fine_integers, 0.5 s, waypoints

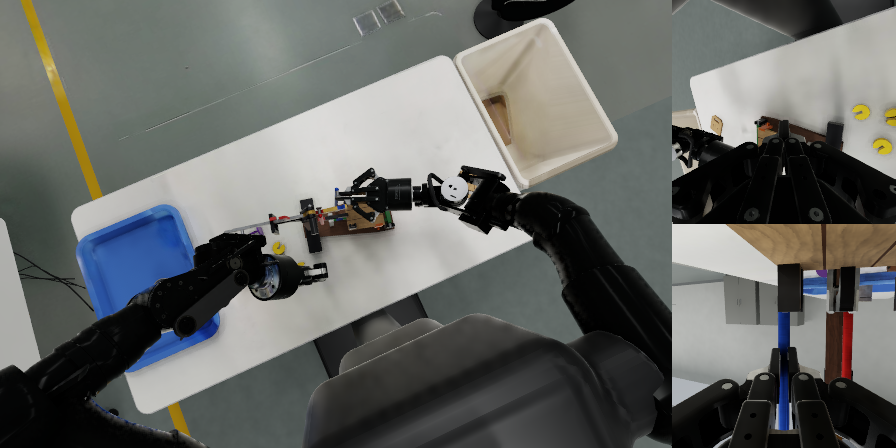R 385 -16 131, 34 91 -25, -93 36 1, 8. L 224 88 237, -19 -48 -86, 10 86 -50, 0. Camera 235 51 926, 11 -4 -99, -33 -94 0
38478,-1557,13135,-10785,15792,8490,823,22350,8750,23741,-2208,-28788,7623,0

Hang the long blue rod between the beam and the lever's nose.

37149,-1502,12793,-10811,15795,8458,0,22348,8748,23740,-2206,-28804,7614,0
